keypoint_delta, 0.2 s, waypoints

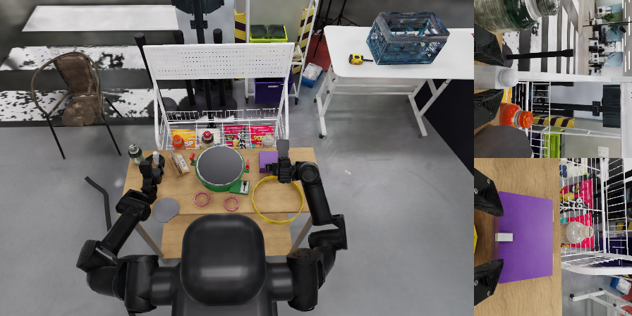R 197 1169 721, 0 79 61, 100 -1 0, 58. L -391 1204 793, -8 26 96, 100 1 8, 29. Camera 1361, 1 84 55, 100 -1 0

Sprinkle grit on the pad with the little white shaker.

R500500500505500500496500500 L502507500489500499510500501
